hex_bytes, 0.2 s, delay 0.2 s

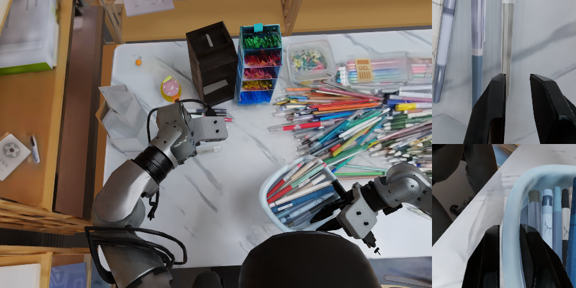R 198 638 52, -69 63 -34, -56 -17 81, 13. L -59 693 221, 12 99 -2, 19 -4 -98, 18. Camera 749, 0 95 32, 100 0 0

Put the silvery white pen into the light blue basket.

800800800800800800F337E77F283880B7FC802C48
